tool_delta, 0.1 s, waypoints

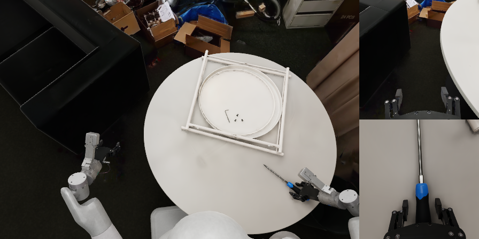R 536 1095 116, -33 90 29, 67 1 74, 48. L -312 977 296, 14 59 79, 99 -4 -15, 71. Camera 1113, 0 92 39, 100 0 0

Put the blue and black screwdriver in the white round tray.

R500501501499501501452
